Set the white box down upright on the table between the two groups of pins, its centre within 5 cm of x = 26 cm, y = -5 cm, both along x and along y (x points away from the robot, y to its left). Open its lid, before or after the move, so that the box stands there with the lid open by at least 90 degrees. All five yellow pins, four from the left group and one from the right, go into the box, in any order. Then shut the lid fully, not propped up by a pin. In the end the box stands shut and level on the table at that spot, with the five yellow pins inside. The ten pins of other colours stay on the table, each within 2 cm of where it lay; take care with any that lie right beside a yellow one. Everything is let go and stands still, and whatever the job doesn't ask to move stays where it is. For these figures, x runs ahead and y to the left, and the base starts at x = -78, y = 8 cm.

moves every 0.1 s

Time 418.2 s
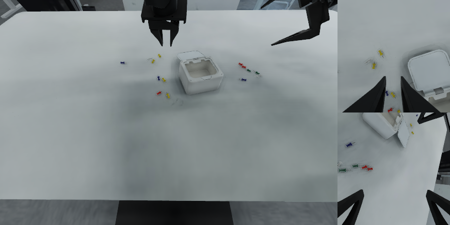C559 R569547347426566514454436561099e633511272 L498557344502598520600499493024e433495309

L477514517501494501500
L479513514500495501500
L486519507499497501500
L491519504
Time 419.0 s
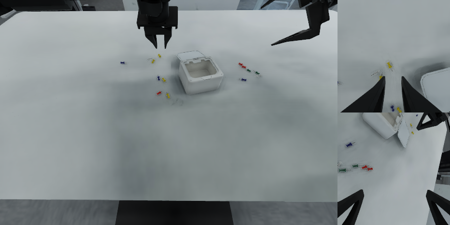C559 R569547347426566514454436561099e633511272 L494563350502598522600499496025e430500310

L493516502
L493515502
L493511502
L493508501
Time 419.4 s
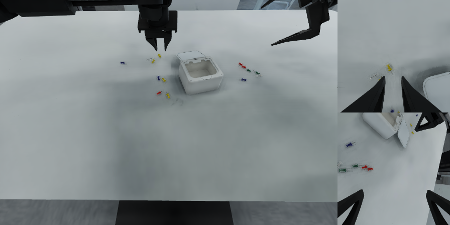C559 R569547347426566514454436561099e633511272 L494565350502598521600499497025e430501310

L493508501
L493508501
L493508501e499499500
L495506500e499499499
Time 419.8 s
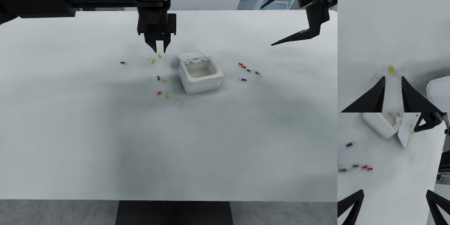C559 R569547347426566514454436561099e633511272 L493567350501598521600500497025e430502310

L496500501
hold
hold
hold
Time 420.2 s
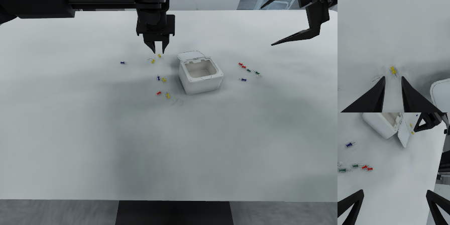C559 R569547347426566514454436561099e633511272 L492567350500598521600500497025e430502310

hold
hold
L500505502
L499509504
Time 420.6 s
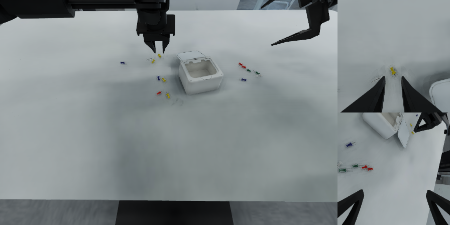C559 R569547347426566514454436561099e633511272 L492567351501598522600500497025e430502310

L499509504
L501512501
L501512499
L502510499
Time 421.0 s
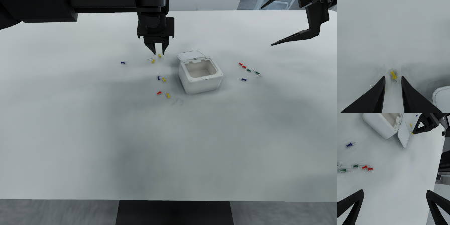C559 R569547347426566514454436561099e633511272 L492569352501598521600499498025e430503310

L502507500
L503506500
L502506500
L503507499
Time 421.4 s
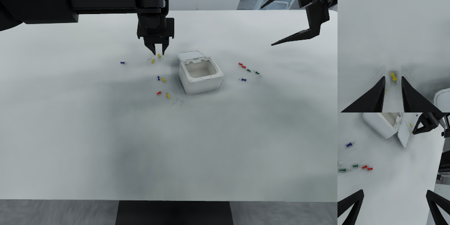C559 R569547347426566514454436561099e633511272 L492570352501598521600499498025e430504310

L503507499
L503507499
L503506499
L503507499
L503507499
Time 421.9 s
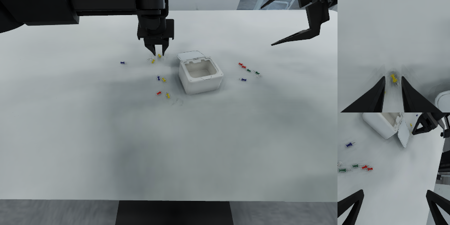C559 R569547347426566514454436561099e633511272 L492571352501598521600499498025e430504311

L503507499
L503506499
L503506499
L503506499499501501475
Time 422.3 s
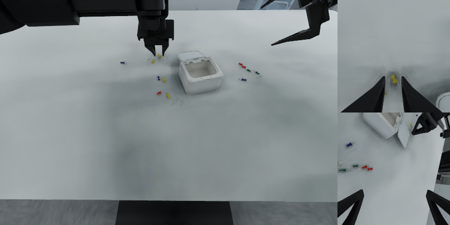C559 R569547347426566514454436561099e633511272 L491571352501598521600499498019e430505311

L503506498499501501475
L502505499499500500488
L503504498499500500494
L503504498499500500494
L504504498499501500494
L503496496
L502488494
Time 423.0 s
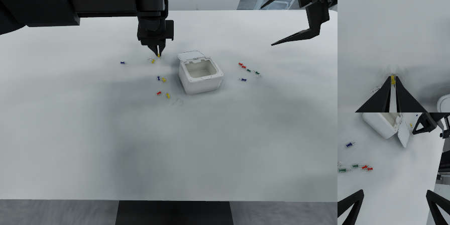C559 R569547347426566514454436561099e633511272 L491571352501598521600500499007e430504310

L502476492
L504466492
L505472494502502500494
L505486496
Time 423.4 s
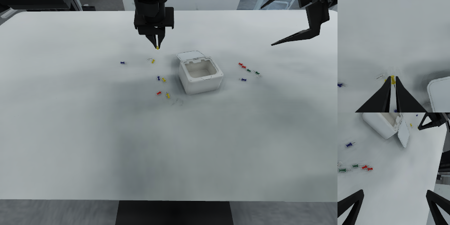C559 R569547347426566514454436561099e633511272 L491563352500598521600500500007e430499309

L505497495
L505498495
L504498495
L504497495
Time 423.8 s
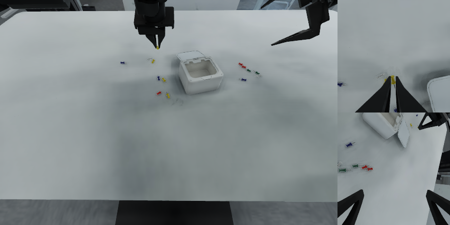C559 R569547347426566514454436561099e633511272 L491563351500598521600500500007e430498309

L504499496
L503499498
hold
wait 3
L510488492500503500494
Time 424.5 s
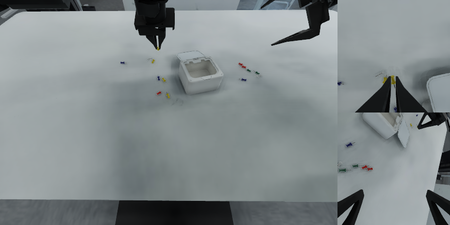C559 R569547347426566514454436561099e633511272 L491563349500598520600500499007e431498309

L520476484500505500494
L530477479502508500494
L536486476502511500494
L535496473500511500494
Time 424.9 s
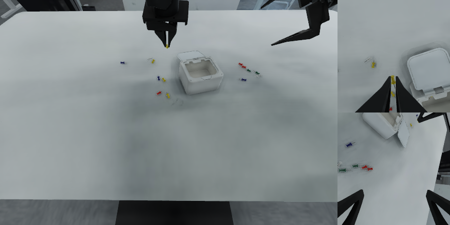C559 R569547347426566514454436561099e633511272 L500557342501598520599501490007e435493309

L522497484501507500494
L523497484501507499494
L526499480501507499494
L535501473500509499494
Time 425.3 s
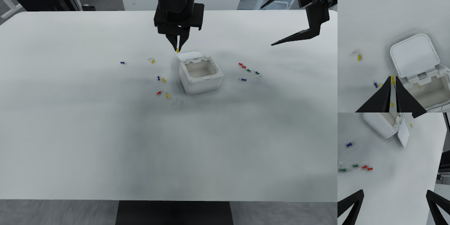C559 R569547347426566514454436561099e633511272 L509556335503598520598501482007e440493310

L527503479499508500494
L524503481500507500494
L525503479500507500494
L534503472499510499494
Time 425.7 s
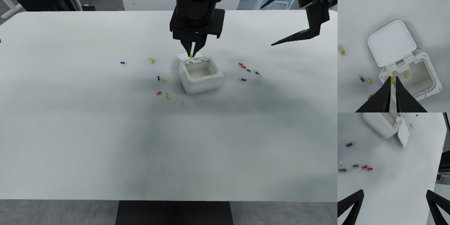C559 R569547347426566514454436561099e633511272 L518555327504598521596501473007e447494312

L528513478499508499494
L517523487499505499494
L506532493
L503533495
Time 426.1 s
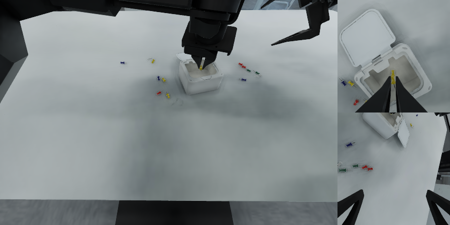C559 R569547347426566514454436561099e633511272 L523562323508598520595499468007e452499313

L503522496
L502512496499500501514
L503504498500500501510
L504503498500501500508
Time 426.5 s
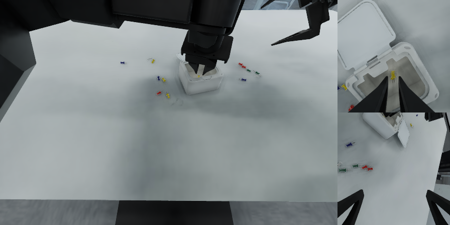C559 R569547347426566514454436561099e633511272 L523565322507598519595500468016e453503314

L503503498
L502503499
L502503499
L502494499
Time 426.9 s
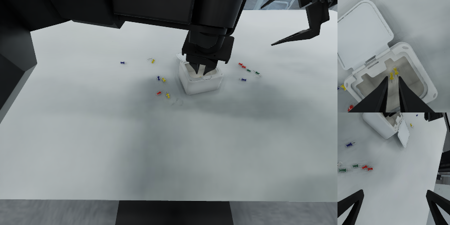C559 R569547347426566514454436561099e633511272 L524565322507598520595500468016e453502314

L502485500
L501472502
L499462506
L499472507
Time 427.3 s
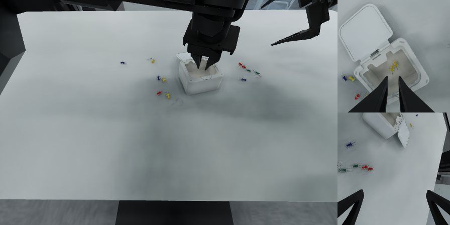C559 R569547347426566514454436561099e633511272 L523558321506598519594501466016e453496313

L499486506
L498495504
L498496504
L499497503
L499498503
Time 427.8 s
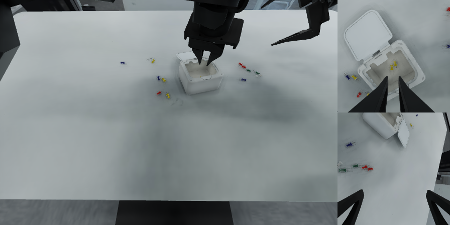C559 R569547347426566514454436561099e633511272 L524556322506598519594501466016e453494312

L499498503
L499499503
L498499502
L498499501
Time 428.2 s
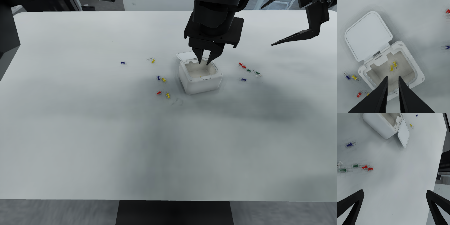C559 R569547347426566514454436561099e633511272 L524556322506598519594500467016e453494312

hold
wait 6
L487502505500498500500
L473504511500495500500
L469505513500494500500
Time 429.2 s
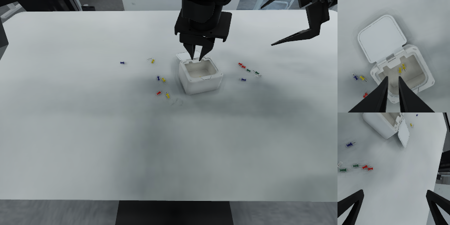C559 R569547347426566514454436561099e633511272 L517555326506598520596499473016e447494312

L470506510500496501500
L471505509500497501500
L465505512499495501500
L474504509500496501500
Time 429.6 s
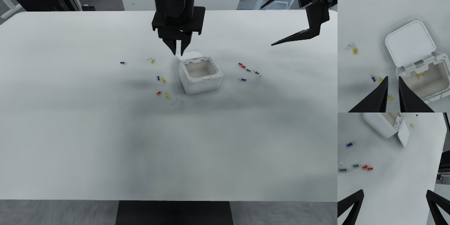C559 R569547347426566514454436561099e633511272 L506556331506598520598498480016e436494310

L476503509500496502506
L474504511500497502506
L464503516501494501500
L471503513501494501500
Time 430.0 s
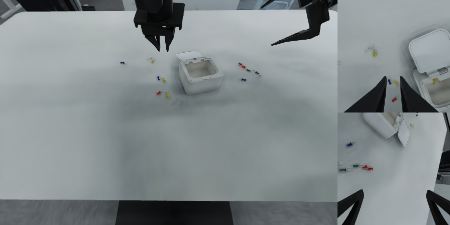C559 R569547347426566514454436561099e633511272 L495556336504598520599499486021e428494307

L478509510500496501500
L482514510500497501500
L478516511499495502500
L481515510499496501500
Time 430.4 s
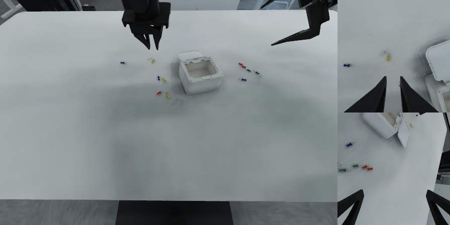C559 R569547347426566514454436561099e633511272 L488557340503598522599499489021e423494305

L491519506
L495521503
L497522502
L497519502
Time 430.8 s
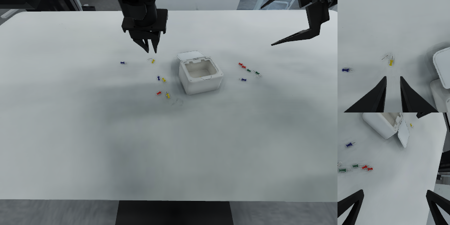C559 R569547347426566514454436561099e633511272 L487561341504598522599499490021e421497306

L497518502
L497517502
L497518502
L498517502
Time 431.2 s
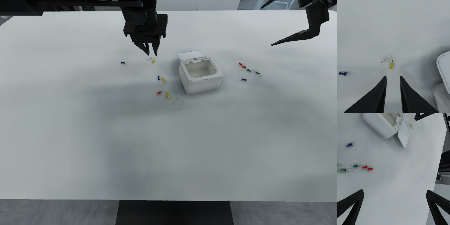C559 R569547347426566514454436561099e633511272 L487563342504598522599498490021e421499306

L498514501
L498511500
L499510500
L499510500
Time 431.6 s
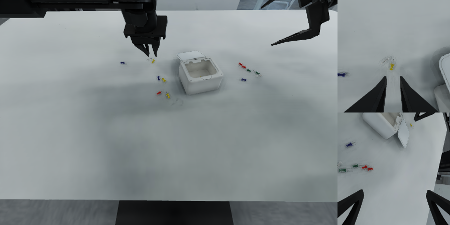C559 R569547347426566514454436561099e633511272 L487564342503598521600499490021e421500306

L499510500
L499508499
L500504500
L501502500
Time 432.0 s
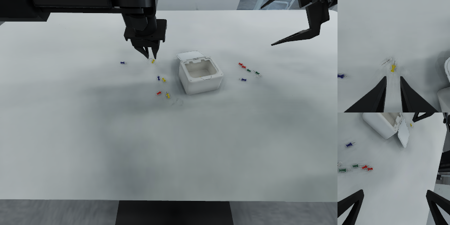C559 R569547347426566514454436561099e633511272 L486566342503598521600499491021e421501307

L501502500
hold
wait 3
L502504502
L503509504
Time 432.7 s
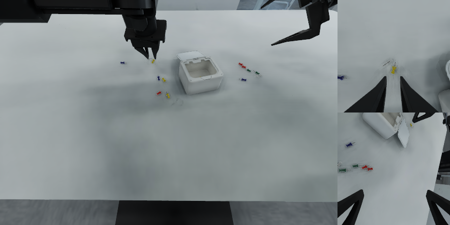C559 R569547347426566514454436561099e633511272 L486567343503598521600499491021e422501307

L503511503
L504509501
L505505500
L505503500
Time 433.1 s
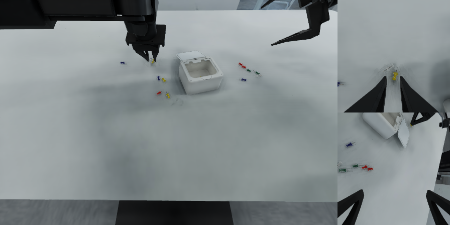C559 R569547347426566514454436561099e633511272 L486570344502598521600499492021e422504307

L505503499
L505503499
L505502499
L505502499
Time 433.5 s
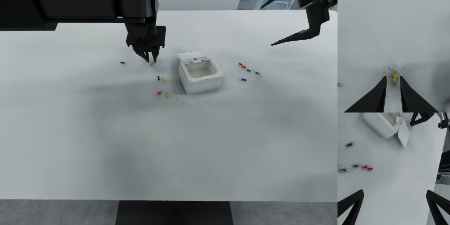C559 R569547347426566514454436561099e633511272 L486571344502598521600499492021e422504308

L505502499
L505502499
L505502499
L505502500
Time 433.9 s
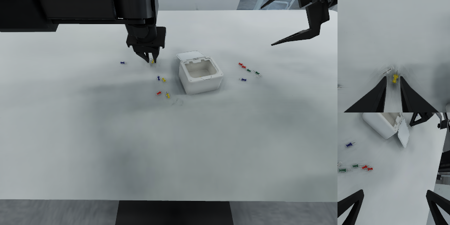C559 R569547347426566514454436561099e633511272 L486572344502598521600499492021e422505308

L505502499
L505502499
L505502499
L505502499
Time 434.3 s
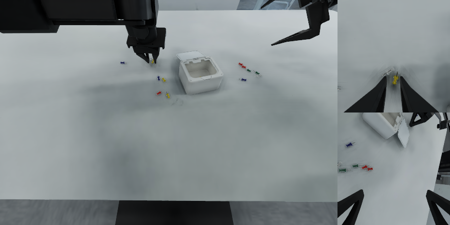C559 R569547347426566514454436561099e633511272 L486572344502598521600499492021e422505308

L505501499500501501479
L505501499500501501479
L506501498500502500492
L506501497500502500495
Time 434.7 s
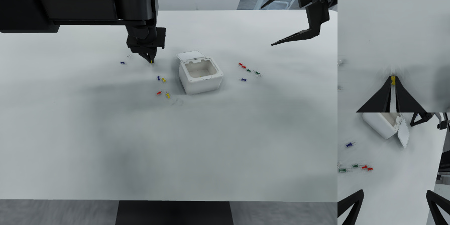C559 R569547347426566514454436561099e633511272 L485572345502598521600500493006e422505308

L506501497500502500495
L506501497499501500495
L504493495
L502484495
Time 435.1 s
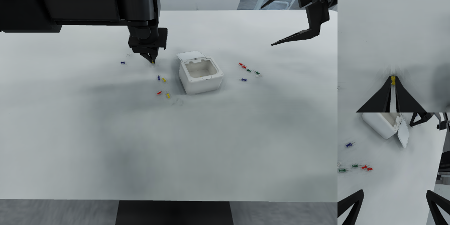C559 R569547347426566514454436561099e633511272 L487572344502598520600500492006e423504308

L500472493
L500462495
L501471497503502499495
L500486499503501499495
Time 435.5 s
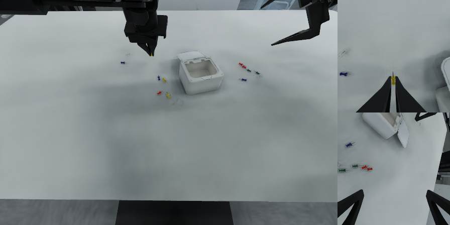C559 R569547347426566514454436561099e633511272 L487564342501598520600501492006e423498307

L498494498
L498494498
L498494499
L498495499
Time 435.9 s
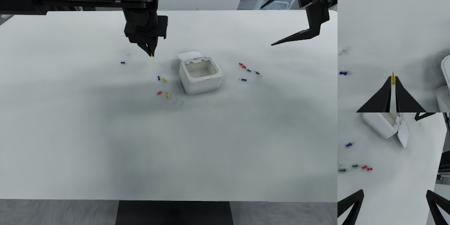C559 R569547347426566514454436561099e633511272 L487564342501598520600501491006e423498307

L499497499
L499497500
L498497500
L498498501
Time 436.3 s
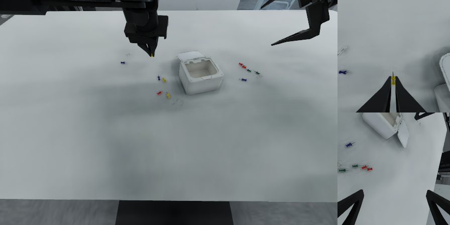C559 R569547347426566514454436561099e633511272 L487564341501598520600500491006e423498307

L498499501
L498499501
L499499501
hold
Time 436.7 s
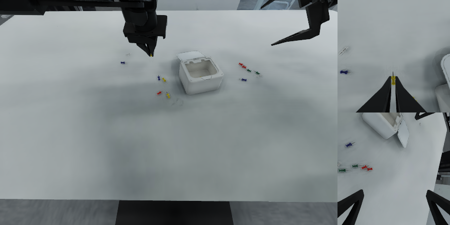C559 R569547347426566514454436561099e633511272 L486564342501598520600500491006e422498306

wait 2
L509494496500508500495
L518489491500516500495
L521485488501519501495
L523488486500519502495
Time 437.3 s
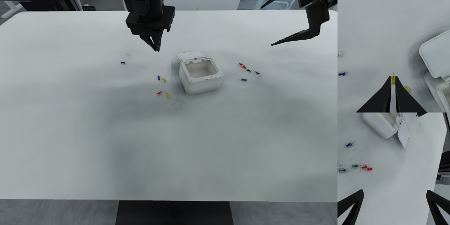C559 R569547347426566514454436561099e633511272 L493558339508598520596498472006e423493305

L523494485500520502495
L526497485501521502495
L526501483500521503495
L526503484500521503495
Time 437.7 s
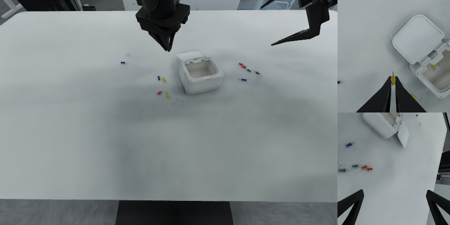C559 R569547347426566514454436561099e633511272 L501555334513598517584498446006e425490305

L526504486500520502495e515502506
L525505487500520502495e514503506
L526506485499520501495
L526506486499520501495
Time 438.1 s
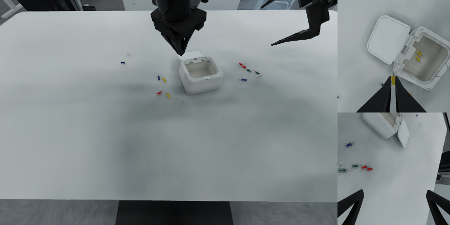C559 R569547347426566514454436561099e633511272 L510554328517598514565500424006e429489306

L526507486499520501495
L526509488500518501495
L525510490499518502495
L524511489498519502495
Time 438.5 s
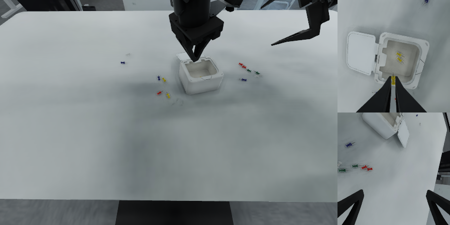C559 R569547347426566514454436561099e633511272 L519555322520598509539500408006e434490308

L518519495499511501495
L513527498499504501495
L508533497
L505536498
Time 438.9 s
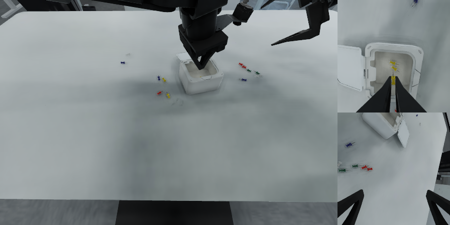C559 R569547347426566514454436561099e633511272 L522561321521597508532501405006e437493310

L503526498498500501514
L503516498498500501511
L504509499499501501509
L504508499
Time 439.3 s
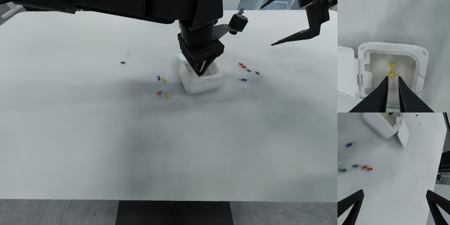C559 R569547347426566514454436561099e633511272 L522564321521597507533500405016e437495311

L503508500
L504508500
L502498500
L501486500
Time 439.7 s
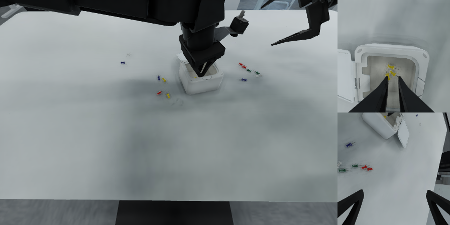C559 R569547347426566514454436561099e633511272 L523565320520598506532499405016e438495311

L500472502
L501463504
L502469507503499499500
L500485506
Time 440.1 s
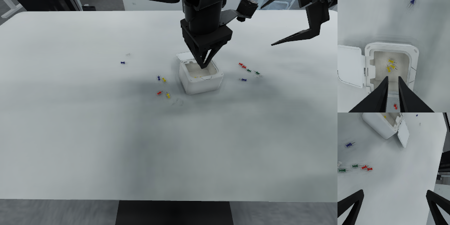C559 R569547347426566514454436561099e633511272 L523557320519598506532499405016e438491309

L499495503
L499496502
L499496502
L499496502
L499496502
L499496502
L500496502
L500498501
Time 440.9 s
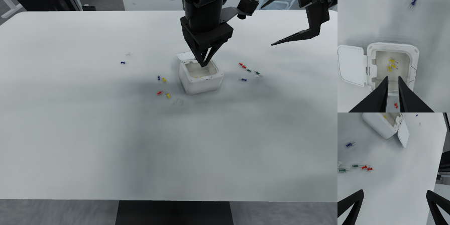C559 R569547347426566514454436561099e633511272 L523556321519598506532500405016e438491309

hold
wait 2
L494503496500508500500
L488505491500516500500
L481506494500516500500
